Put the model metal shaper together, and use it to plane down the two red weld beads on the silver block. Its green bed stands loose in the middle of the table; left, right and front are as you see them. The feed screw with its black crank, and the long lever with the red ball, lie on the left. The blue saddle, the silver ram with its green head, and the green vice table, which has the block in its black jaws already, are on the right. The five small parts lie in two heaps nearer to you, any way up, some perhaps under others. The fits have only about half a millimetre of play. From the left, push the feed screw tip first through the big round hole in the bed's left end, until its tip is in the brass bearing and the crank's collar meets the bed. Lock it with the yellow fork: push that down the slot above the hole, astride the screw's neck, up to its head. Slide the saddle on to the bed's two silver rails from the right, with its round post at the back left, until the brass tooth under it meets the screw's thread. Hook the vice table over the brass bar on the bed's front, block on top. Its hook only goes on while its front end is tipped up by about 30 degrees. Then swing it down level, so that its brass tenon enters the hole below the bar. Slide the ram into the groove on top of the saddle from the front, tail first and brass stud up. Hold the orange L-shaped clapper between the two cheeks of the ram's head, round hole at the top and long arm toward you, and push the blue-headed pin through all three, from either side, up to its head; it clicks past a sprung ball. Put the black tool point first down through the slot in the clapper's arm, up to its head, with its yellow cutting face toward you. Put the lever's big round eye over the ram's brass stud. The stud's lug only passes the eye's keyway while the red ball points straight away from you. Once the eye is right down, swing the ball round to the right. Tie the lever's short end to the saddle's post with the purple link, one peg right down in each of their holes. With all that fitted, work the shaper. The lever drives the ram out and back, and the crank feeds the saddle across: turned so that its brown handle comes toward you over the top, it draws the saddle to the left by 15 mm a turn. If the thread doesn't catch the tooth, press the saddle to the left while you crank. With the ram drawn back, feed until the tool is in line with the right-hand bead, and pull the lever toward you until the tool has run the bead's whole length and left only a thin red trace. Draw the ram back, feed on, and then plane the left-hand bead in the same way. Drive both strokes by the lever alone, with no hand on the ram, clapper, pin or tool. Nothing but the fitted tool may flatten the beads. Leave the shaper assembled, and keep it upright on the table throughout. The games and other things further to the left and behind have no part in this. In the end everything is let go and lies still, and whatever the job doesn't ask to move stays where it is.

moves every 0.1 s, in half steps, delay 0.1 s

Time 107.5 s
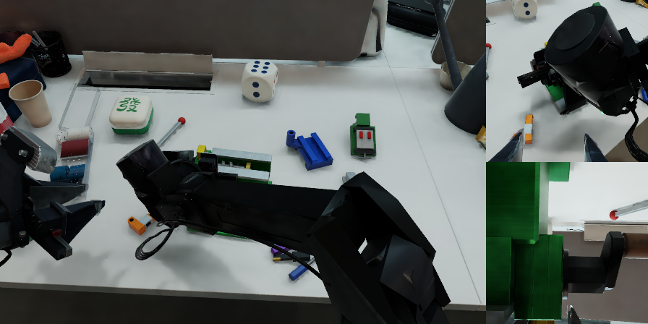C547 R479624376513541590401501514025 L451598331560543567577492436042

R510488507506506502500
R508488506504506500500
R508490506504506500500
R508490504504504500500
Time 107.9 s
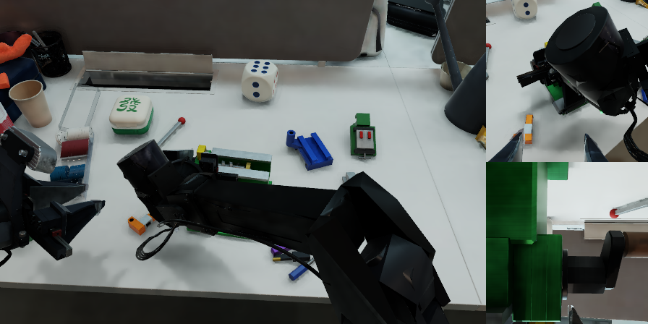C547 R480624376513540591401500514026 L451598331560543567577492436042

R504490502
R499482480
R494472458
R495464450502506504540
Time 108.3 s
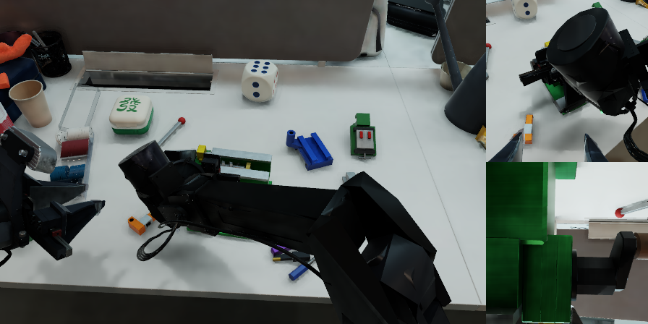C547 R481624375515540591401502516026 L451598331560543567577492436042

R500454456503510512540
R527448483500524532529
R548442506501536550510
R563442519499544562500
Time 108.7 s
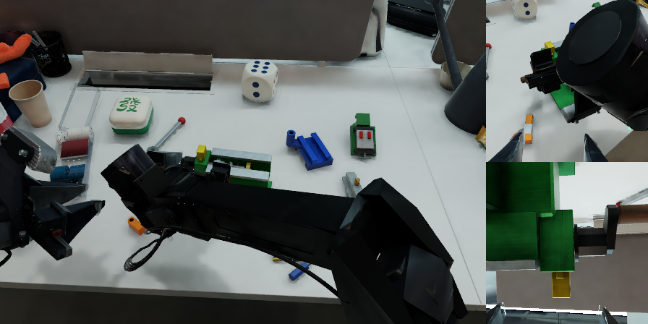C547 R482618369519542589403491525068 L451598331560543567577492436042

R563450521497546568500
R561462519496548572500
R561468519498548574500
R561478519498548574500
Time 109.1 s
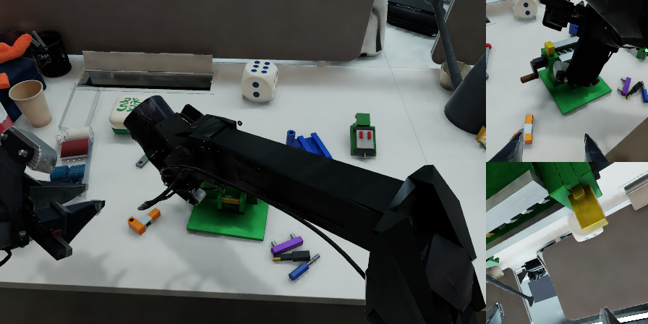C547 R493610374526551582422461549069 L451598331560543567577492436042

R561482521498548574500
R559490521498548574500
R557494519498548574500
R553502521498548574500
